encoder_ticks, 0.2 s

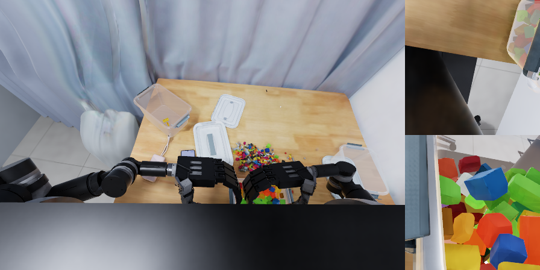R joints 113 -61 -120 -49 126 94 -87, 234 -303 149, -88 48 5, 34 69 -64, 106, tips -35 85 167, 35 199 218, 32 226 194, 34 244 162. L joints 44 75 161 101 86 24 20, 223 -18 239, -87 -49 -5, -42 67 61, 107, tips -30 -94 161, 31 -207 205, 24 -232 180, 23 -249 148. Torso joints 27. Base. Camera 114 1 914, 50 1 -86, 1 -100 0
3328,1358,687,1491,3482,3114,1062,106,-35,85,167,35,199,218,32,226,194,34,244,162,2552,2904,3876,3192,3023,2315,2275,107,-30,-94,161,31,-207,205,24,-232,180,23,-249,148,27,0,0,2048

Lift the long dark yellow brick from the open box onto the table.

3331,1359,686,1495,3482,3117,1061,106,-36,85,167,35,199,219,32,226,194,34,244,162,2552,2904,3876,3192,3023,2315,2275,106,-30,-94,161,31,-207,205,25,-232,180,23,-249,148,27,0,0,2048
